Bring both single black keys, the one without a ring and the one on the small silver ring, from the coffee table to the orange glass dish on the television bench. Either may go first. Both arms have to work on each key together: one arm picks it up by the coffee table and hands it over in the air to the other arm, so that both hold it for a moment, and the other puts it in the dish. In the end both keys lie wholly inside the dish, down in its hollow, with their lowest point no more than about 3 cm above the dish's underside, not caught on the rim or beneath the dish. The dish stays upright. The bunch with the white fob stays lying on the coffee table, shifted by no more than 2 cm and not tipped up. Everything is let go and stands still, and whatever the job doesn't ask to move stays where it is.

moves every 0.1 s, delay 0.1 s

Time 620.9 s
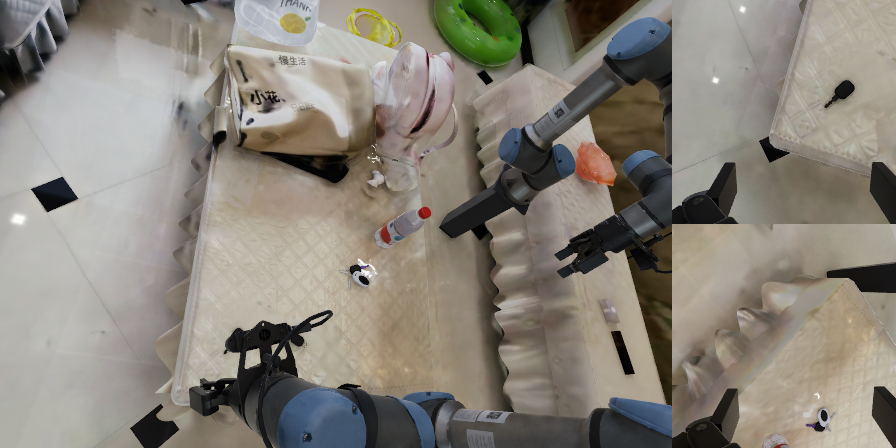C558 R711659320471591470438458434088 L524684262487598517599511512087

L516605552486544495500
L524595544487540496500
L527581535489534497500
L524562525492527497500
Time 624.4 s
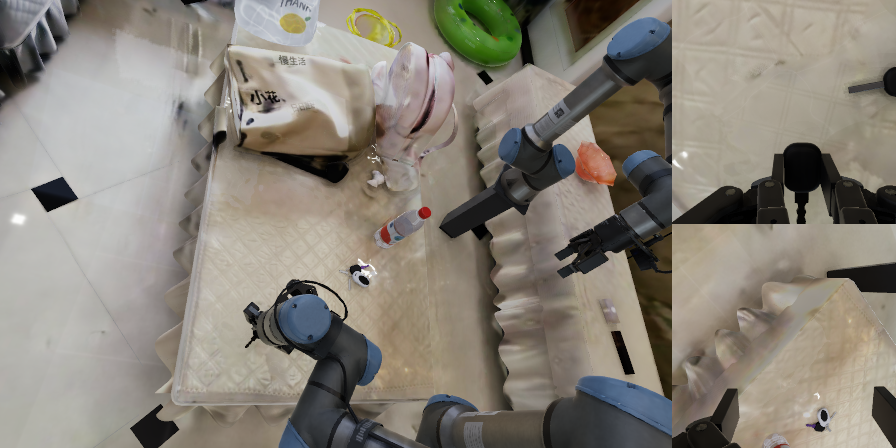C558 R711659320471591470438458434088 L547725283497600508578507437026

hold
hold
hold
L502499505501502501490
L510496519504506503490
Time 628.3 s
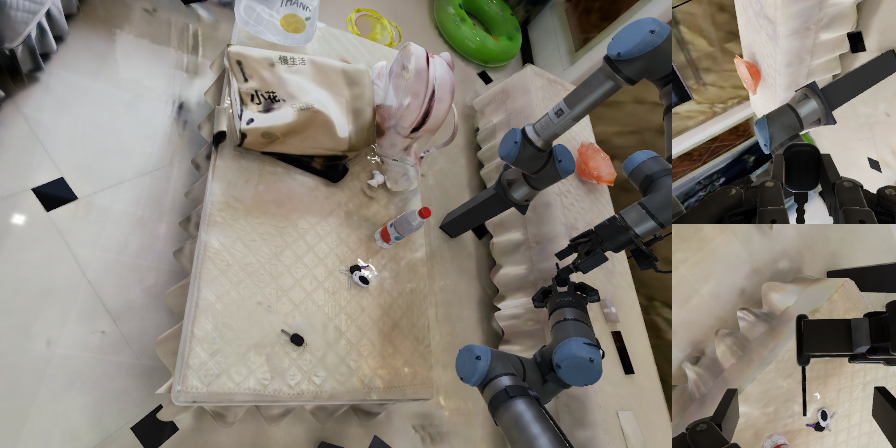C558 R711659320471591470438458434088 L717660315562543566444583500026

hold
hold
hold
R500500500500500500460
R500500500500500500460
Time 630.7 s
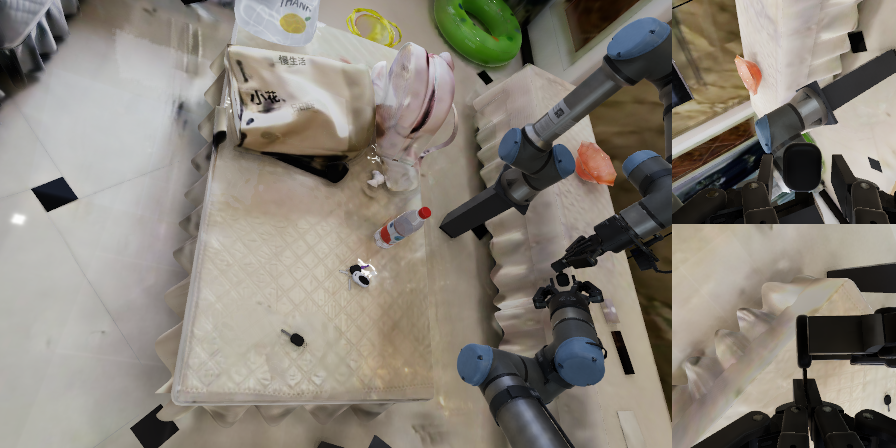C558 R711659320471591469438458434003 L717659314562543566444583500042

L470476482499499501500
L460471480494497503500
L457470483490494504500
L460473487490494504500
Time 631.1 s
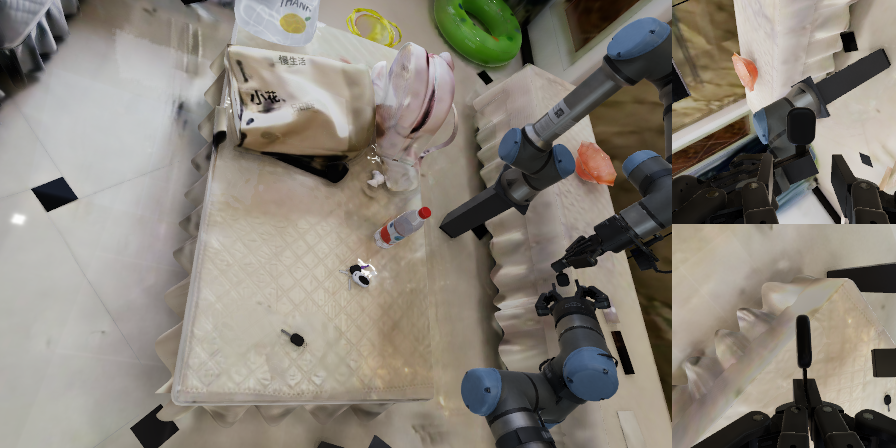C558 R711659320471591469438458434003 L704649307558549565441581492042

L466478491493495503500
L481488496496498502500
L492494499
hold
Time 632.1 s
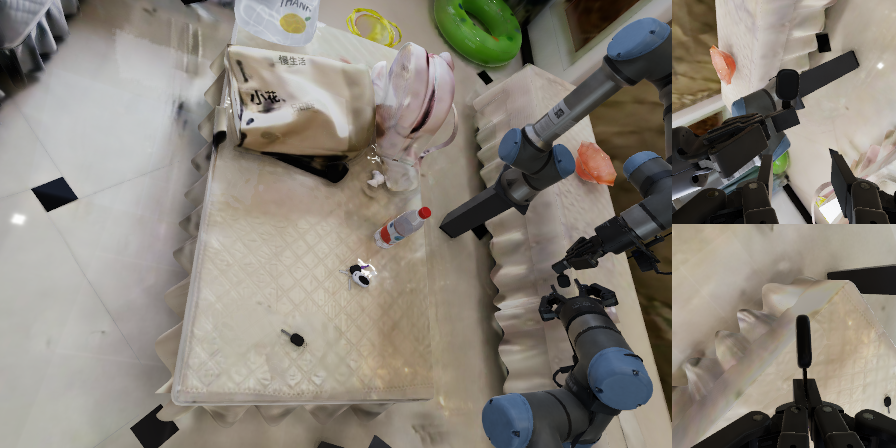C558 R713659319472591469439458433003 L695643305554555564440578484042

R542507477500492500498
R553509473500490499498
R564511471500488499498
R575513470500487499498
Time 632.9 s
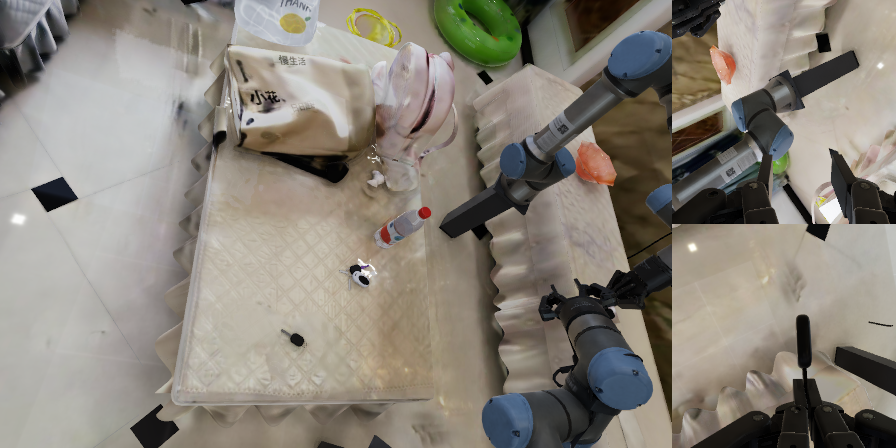C558 R764668300485592463463460416003 L695643305554555564440578484042

R618519496501480500498
R623520506501479500498
R626521517501478500498
R627521529501477499498
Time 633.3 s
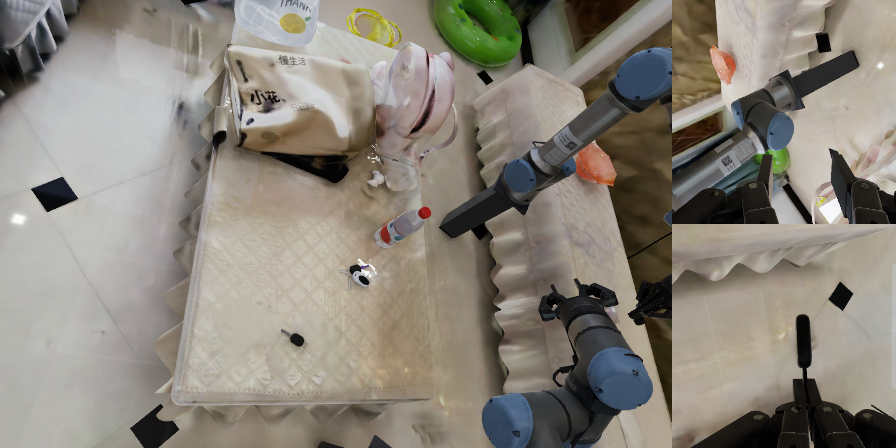C558 R808675301495592462486461409003 L695643305554555564440578484042

R627521542501476500498
R624521554501476500498
R620522566501476500498
R613522577501476500498
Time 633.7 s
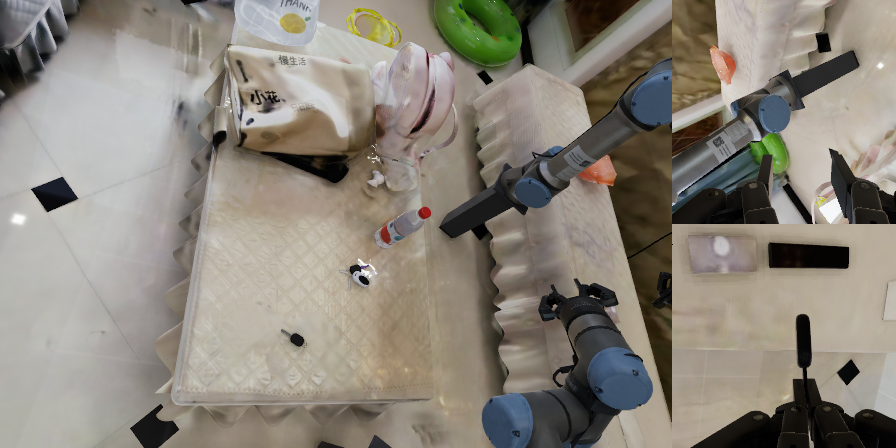C558 R854682319507593463514463408003 L695643305554555564440578484042

R606522588501475500498
R596522597501475501498
R584522604501475500498
R573521610501476501498
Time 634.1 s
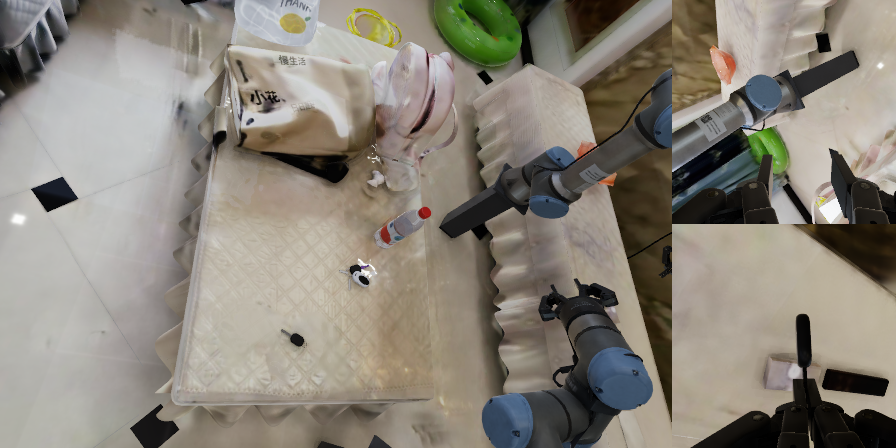C558 R886689348516593467539464415003 L695643305554555564440578484042

R560520613501477500498
R549519615500477501498
R537519615500477500498
R526518613500478501498
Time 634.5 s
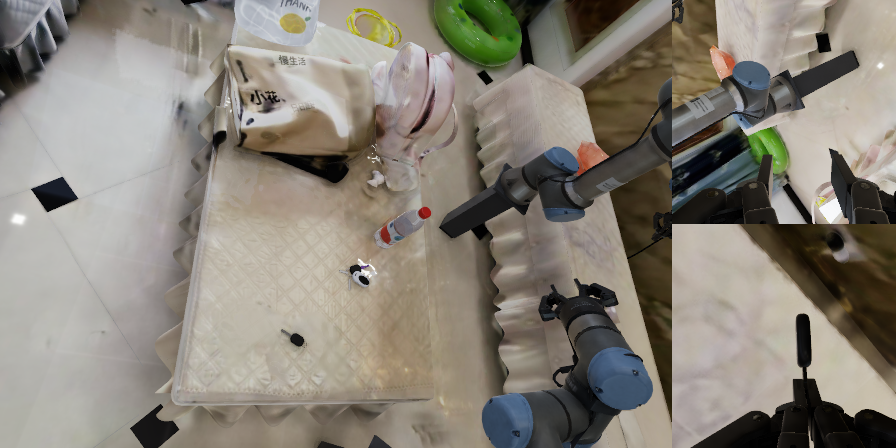C558 R907697389524594474562465430003 L695643305554555564440578484042

R515518610500479500498
R506516605500480501498
R498515598500481500498
R492514590500483501498
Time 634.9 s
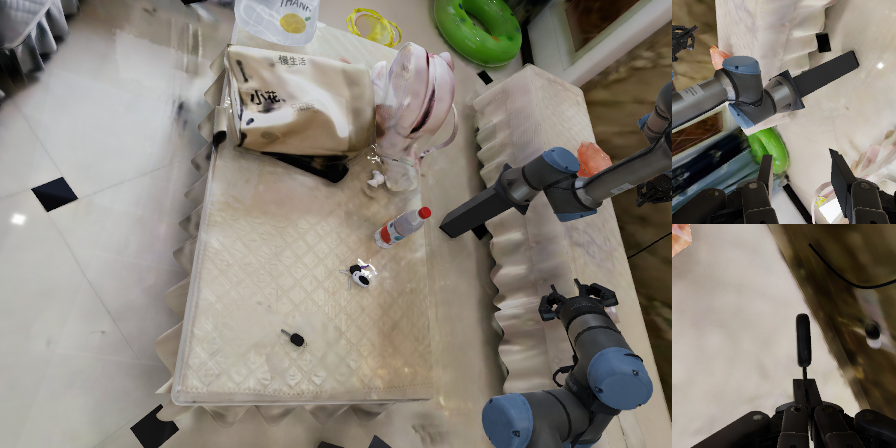C558 R913703433530594482580465452003 L695643305554555564440578484042

R487513582500484500498
R485512574500485500498
R483510565500486500498
R482509555500488500498
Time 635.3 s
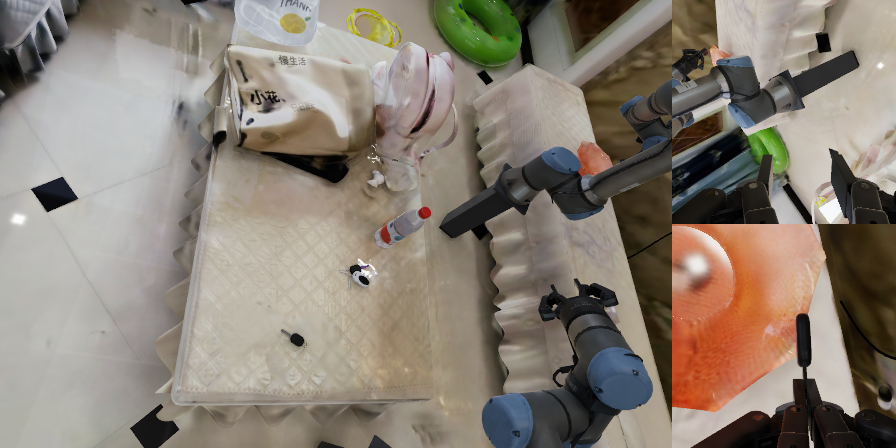C558 R908707457532594488588465466003 L695643305554555564440578484042

R483507545500491500498
R485506535500493500498
R489504526500495500498
R493503515500496500498
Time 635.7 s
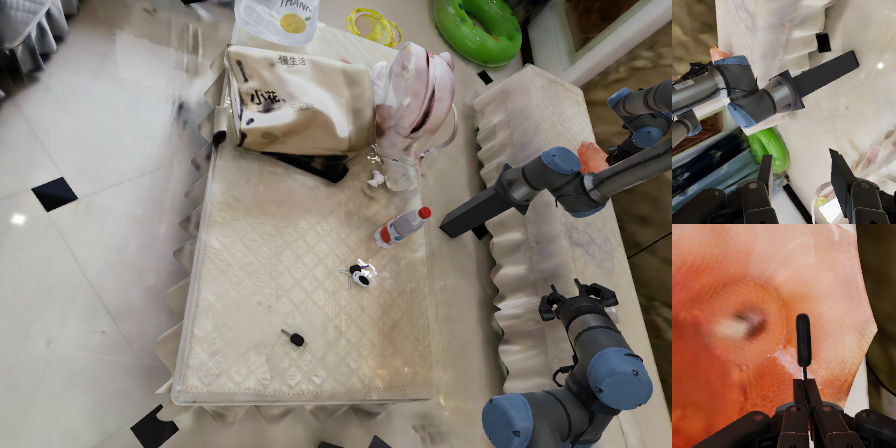C558 R902710474533594491591466477003 L695643305554555564440578484042

R497501507
hold
hold
hold
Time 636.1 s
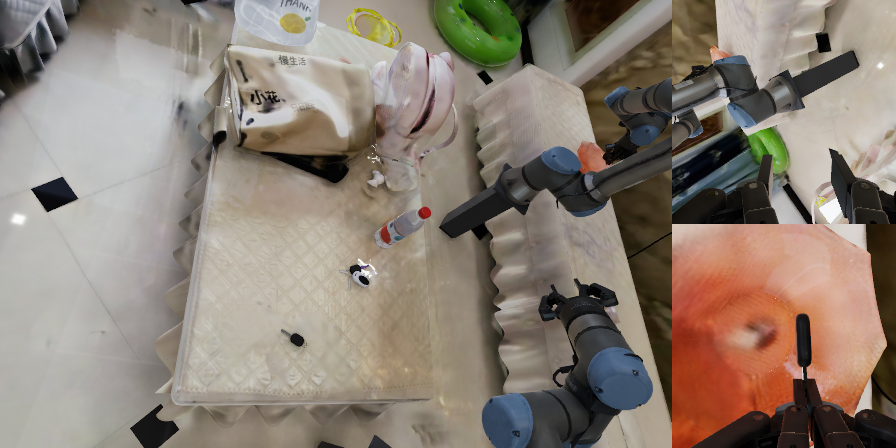C558 R901710476533594492592466479003 L695643305554555564440578484042

hold
R499505501
R499509501
R498514501
R498514500
R498515500
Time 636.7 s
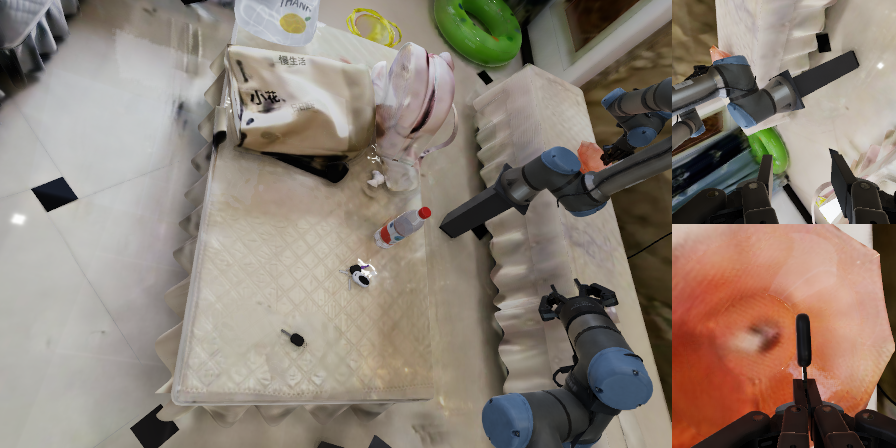C558 R901714476534594492592466479003 L695643305554555564440578484042

R499515500
R499515501
R499515501
R498515501
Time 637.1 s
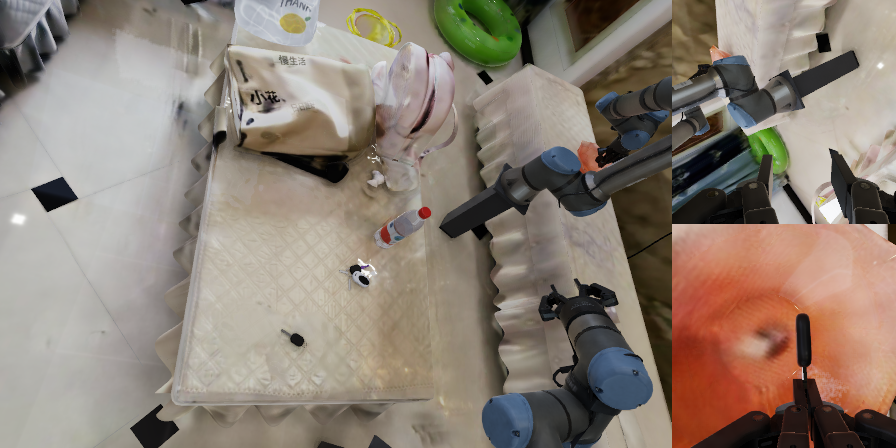C558 R900719477534594492592466479003 L695643305554555564440578484042

R499515500
R499515500
R499515500
R499515499
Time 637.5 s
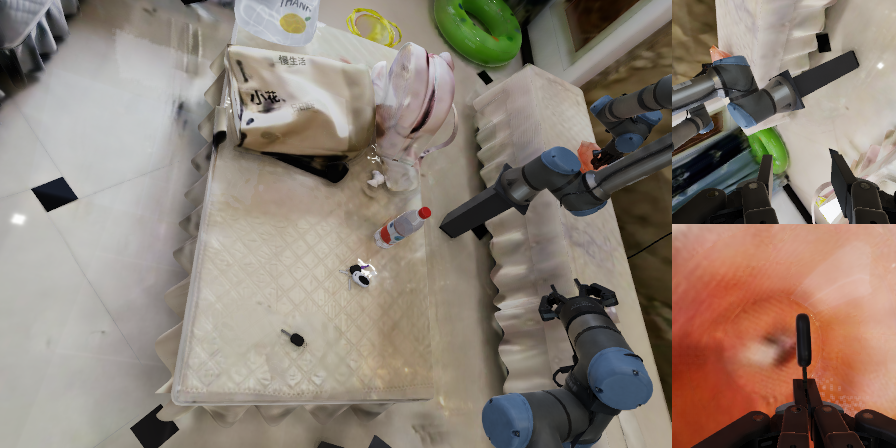C558 R900725477534594492592466479003 L695643305554555564440578484042

R499515500
R500512500
R500509500
R500504499500501500524
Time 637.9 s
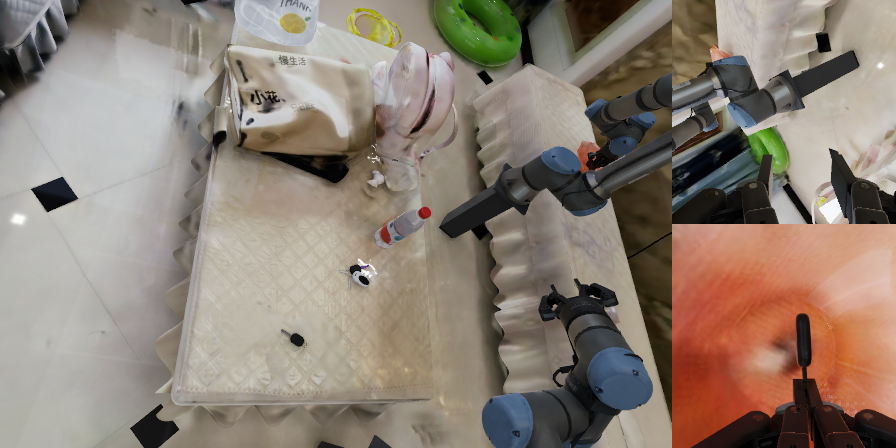C558 R900729477534594492592466479003 L695643305554555564440578484042

R500502499500501500524
R500500499500500500524
R500499499500500500511
R498492500
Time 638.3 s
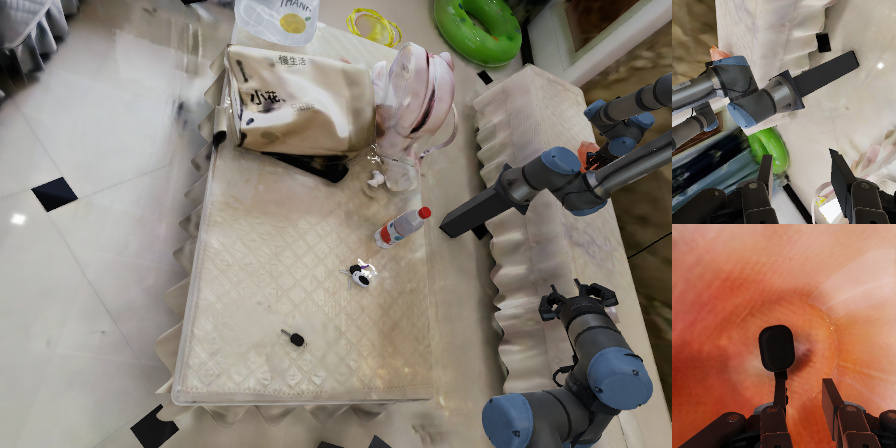C558 R900729477533594492592466479027 L695643305554555564440578484042

R496484501
R491465496
R488452490
R488445475500502500500
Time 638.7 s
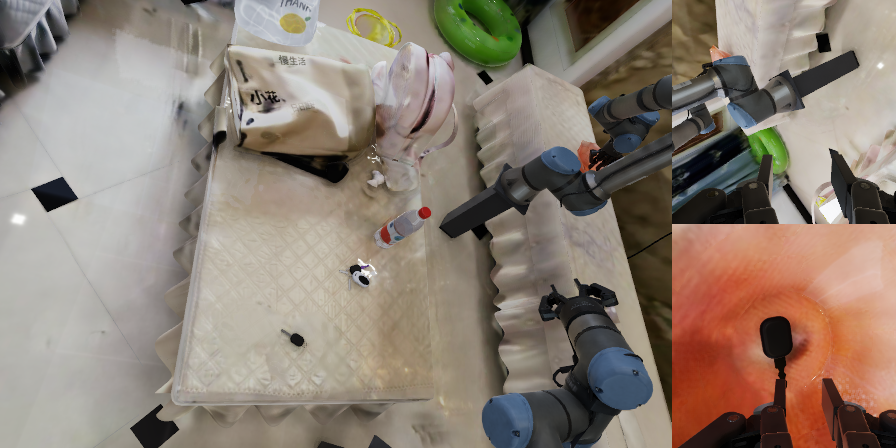C558 R897719475533594492591466478026 L695643305554555564440578484042

R491449464500505500500
R494454452500509500500
R495457449500512499500
R496459447500513499500
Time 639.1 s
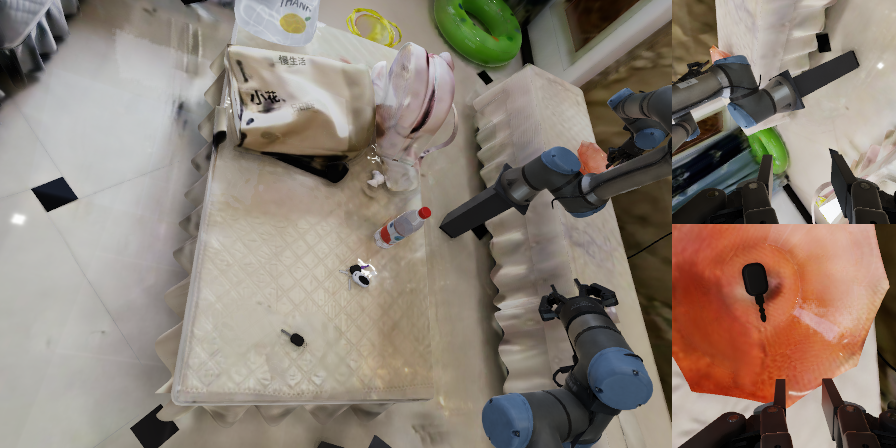C558 R894702460532594489589466470026 L695643305554555564440578484042

R497460446500513499500
R497461445501513500500
R497462445501513500500
R497462445500513499500
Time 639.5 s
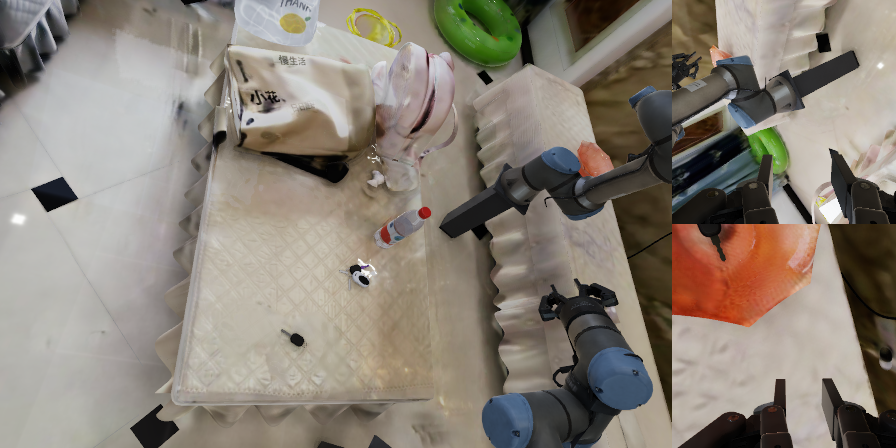C558 R892688440530594484583466455026 L695643305554555564440578484042

R497462445500513499500
R497463444500513499500
R497463444500513500500
R497463443500513500500
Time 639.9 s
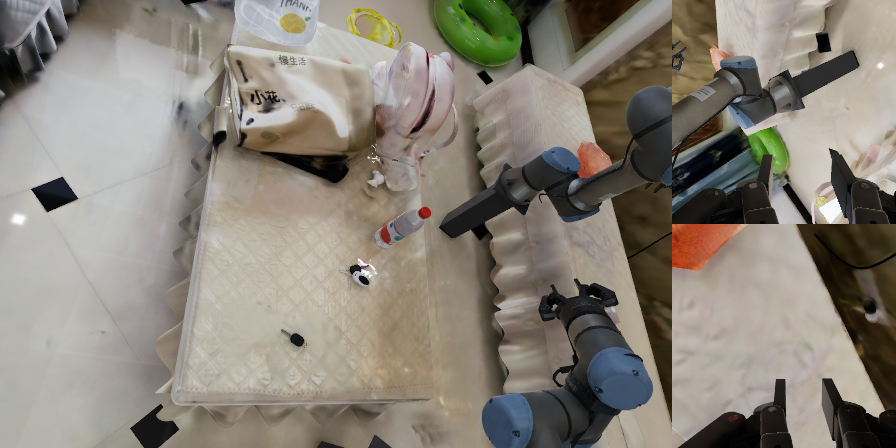C558 R891675420528594479574465443026 L695643305554555564440578484042

R497463444500513500500
R497464443500513499500
R497464444500513499500
R497464444500513500500
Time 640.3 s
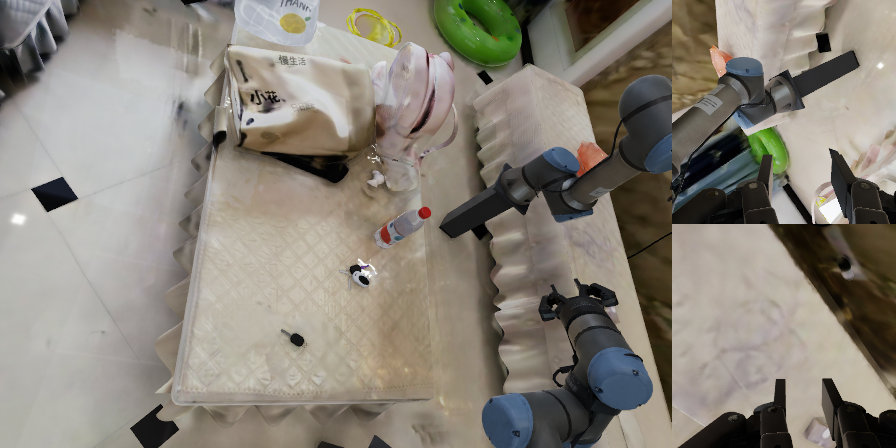C558 R890661399525593474563464431026 L695643305554555564440578484042

R497464444500513500500
R497464444500512500500
R497465444500512499500
R498471454500508500500
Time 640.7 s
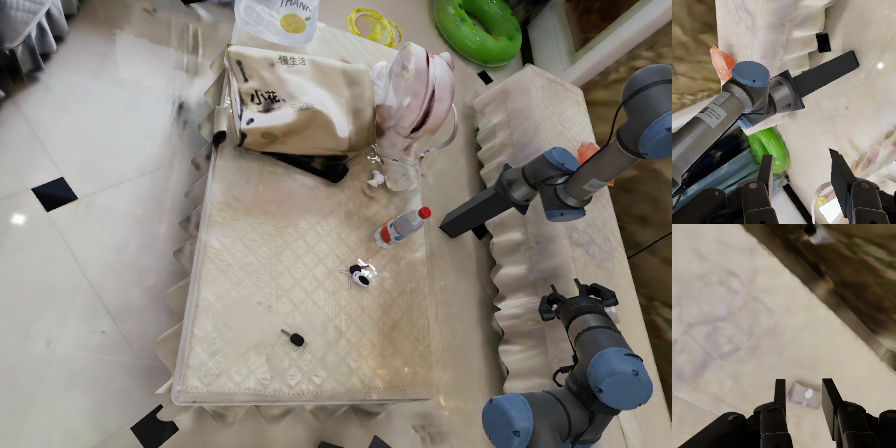C558 R889650381521593471553464423026 L695643305554555564440578484042

R498478464500505500500
R499488482
R500494492
hold
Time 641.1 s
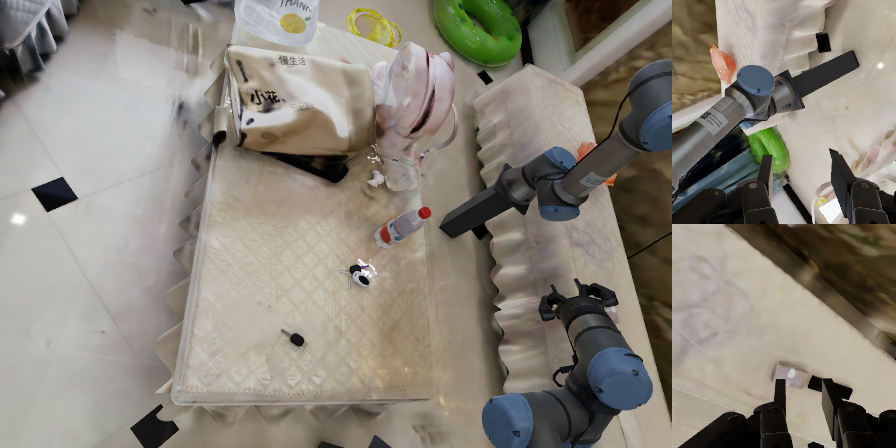C558 R888643370519593470548464420026 L695643305554555564440578484042

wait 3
R499500497
R494501488500502500500
R486503474500506500500
R477505460500509500500
R467506448500512500500
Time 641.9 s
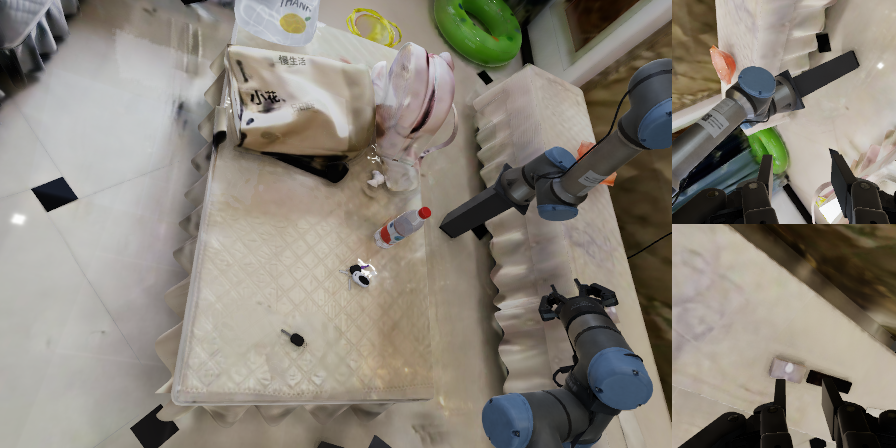C558 R884643362517593469543464417026 L695643305554555564440578484042

R456507439499514500500
R444508431499517500500
R432510427499519500500
R420510425499521499500
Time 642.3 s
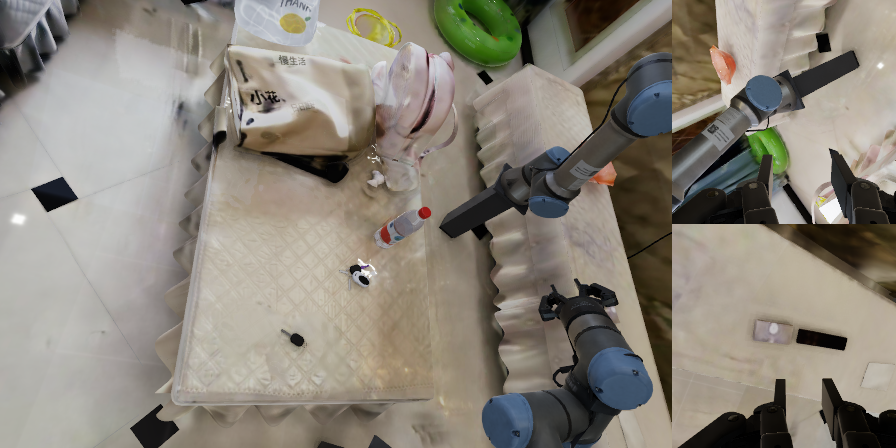C558 R869645342512593465529463411026 L695643305554555564440578484042

R408511428499522499500
R395511433499523500500
R384511441499524501500
R376511450499525501500
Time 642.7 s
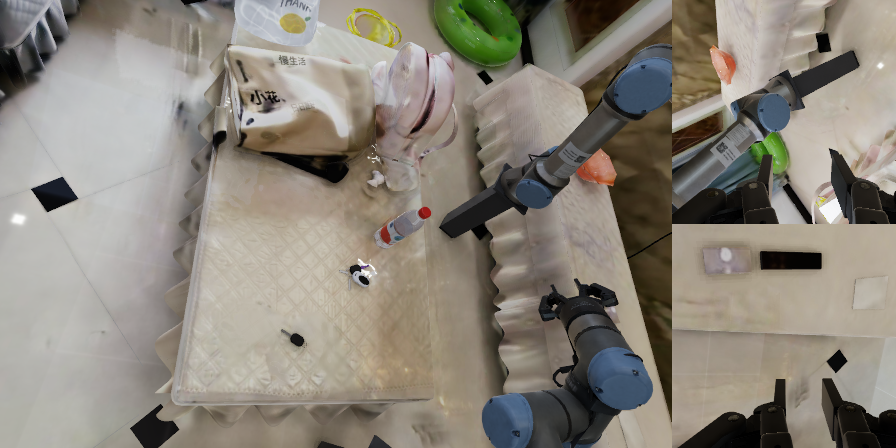C558 R835649316502592462503462408026 L695643305554555564440578484042

R370512461499525500500
R366512474499524500500
R366512488499523500500
R368511500499523501500
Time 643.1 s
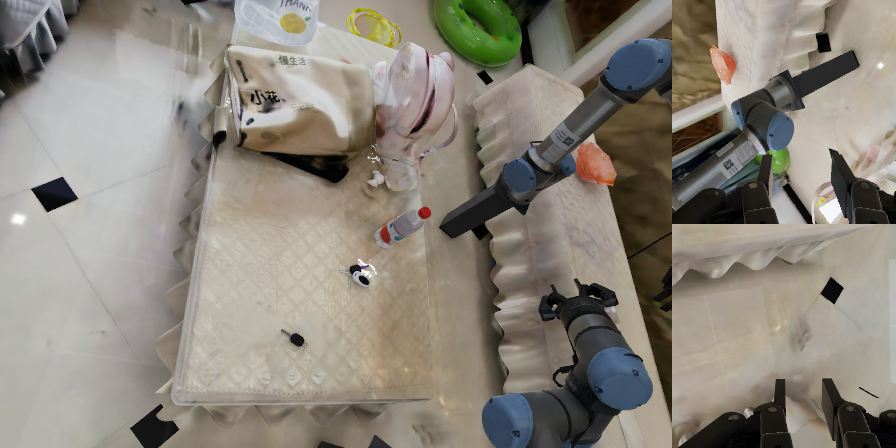C558 R782653303489592462471460413026 L695643305554555564440578484042

R375511511499522501500
R383510520499521501500
R394509527499519501500
R407508530500517501500
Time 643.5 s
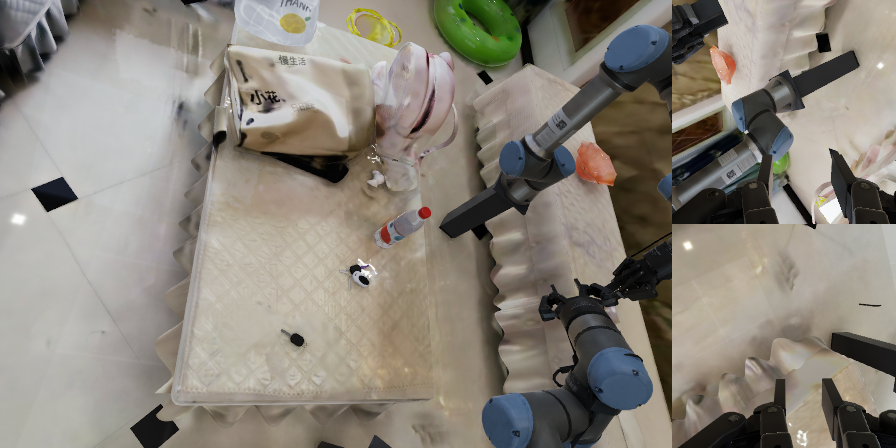C558 R738656308478591465450459424026 L695643305554555564440578484042

R421507531500514501500
R437506528500511501500
R455504523499508501500
R473503515500505500500
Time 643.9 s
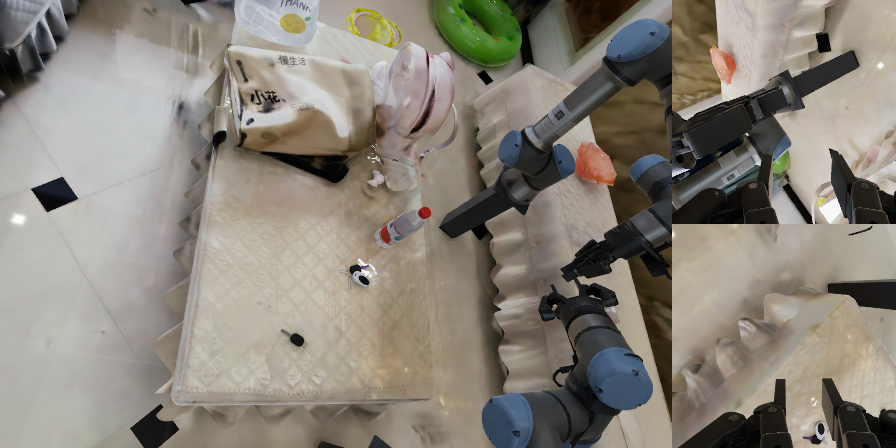C558 R714658318472591469439458433026 L695643305554555564440578484042

R488502507
R497500502
hold
hold
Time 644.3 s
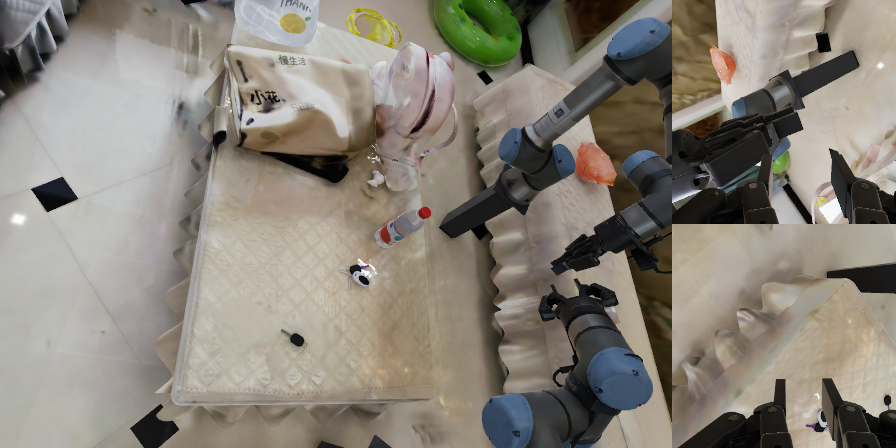C558 R711659320471591469438458434026 L695643305554555564440578484042

hold
L491507506499498502500
L466525522496492505500
L427551541491485511500
L386577551485479515500
L415556533488485511500
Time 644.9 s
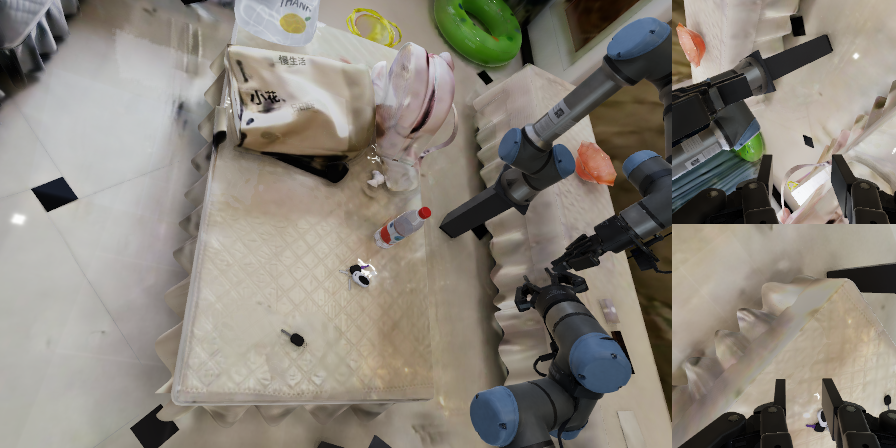C558 R711659320471591469438458434026 L673658317537566565435569468042

L398567522484484512500
L374583507479481514500
L386573505481484512500
L387575482479485509500
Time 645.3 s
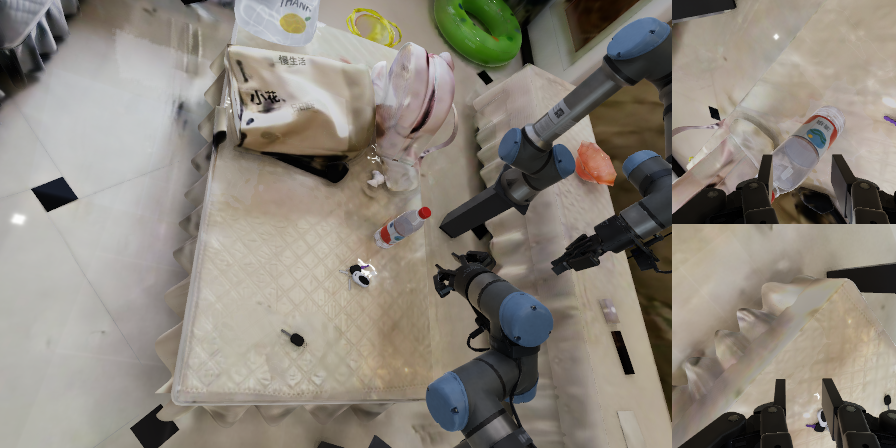C558 R711659320471591469438458434026 L631686322511584553436547439042

L381580459474485507500
L395571462478486507500
L413563448478489504500
L421561435477491501500
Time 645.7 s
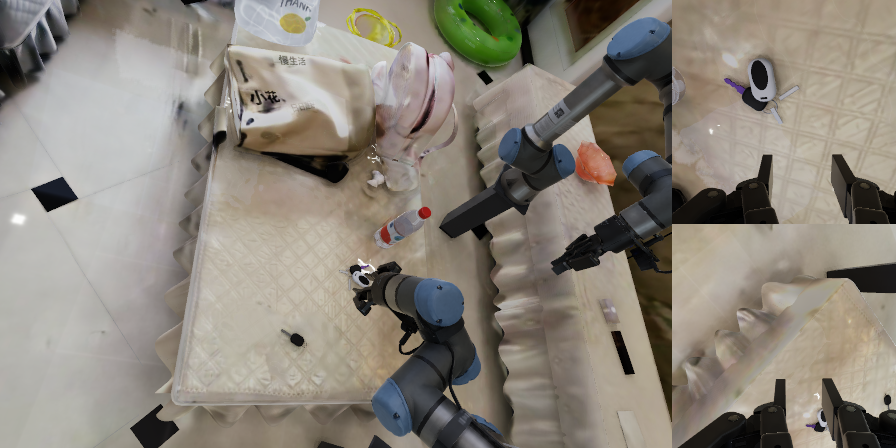C558 R711659320471591469438458434026 L599708310499595531443525422042

L430553442479491500500
L452540446483494498500
L465532451486495497500
L465532450487496496500
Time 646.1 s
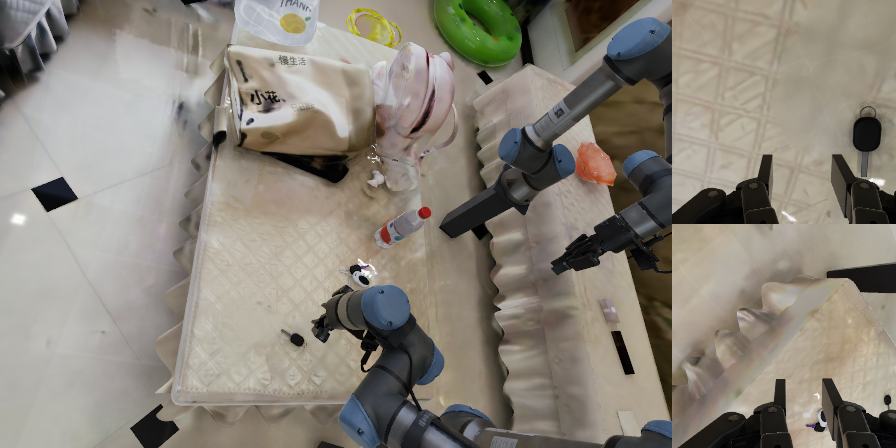C558 R711659320471591469438458434026 L578725290498600508451506413042

L486514477494498498500
L497504494
hold
hold
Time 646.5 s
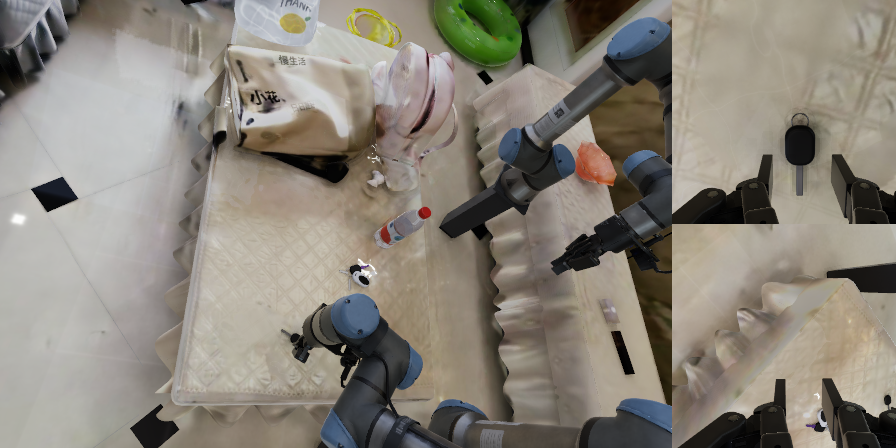C558 R711659320471591469438458434026 L572731281500600500453500412042

hold
L500505499
L500510499
L500515499
L500516499
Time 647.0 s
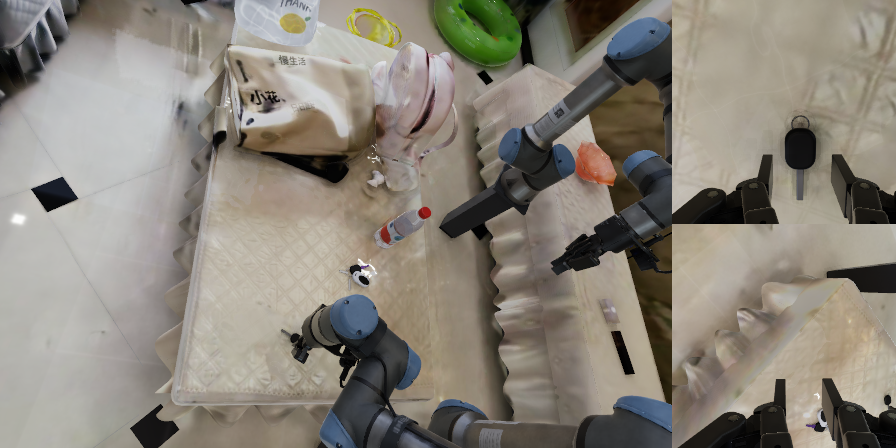C558 R711659320471591469438458434026 L572733281500600500453500412042

L500516499
L500515499
L500512499
L500509499
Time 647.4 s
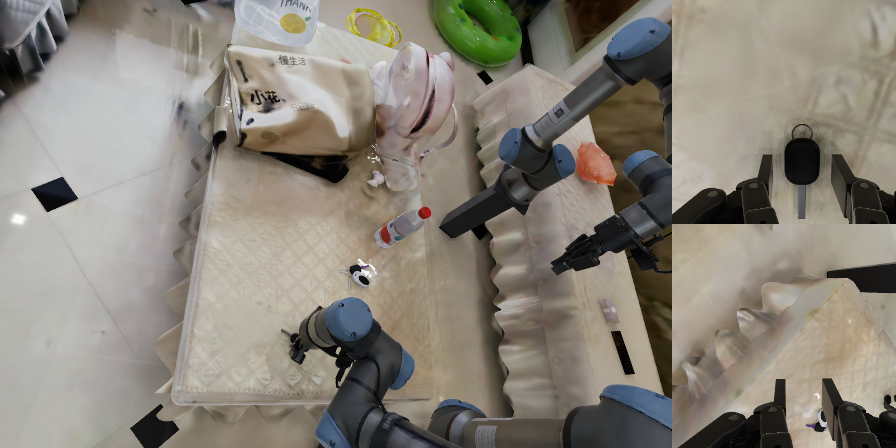C558 R711659320471591469438458434026 L572739281500600500453500412042

L500505500500500500460
L499502500500500500460
L500500500500500500460
L499500500500500500475
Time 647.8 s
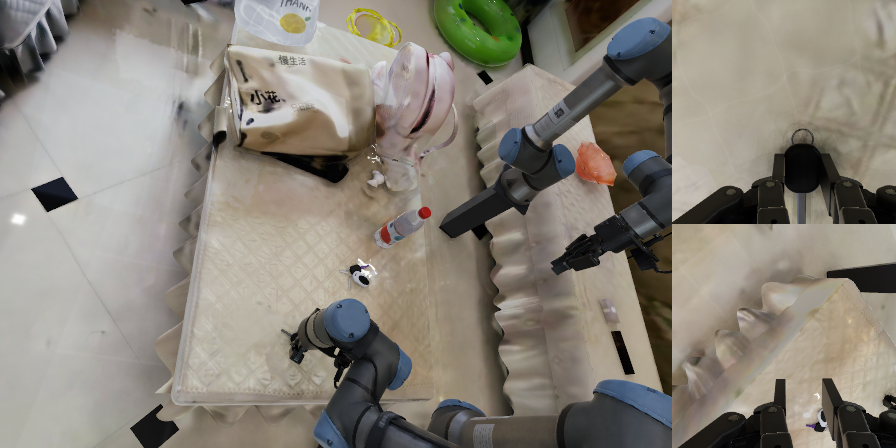C558 R711659320471591469438458434026 L572740281500600500453500412025

L500500500500500500475
L499500500500500500475
L500492500
L500484500
L515470504505502499490
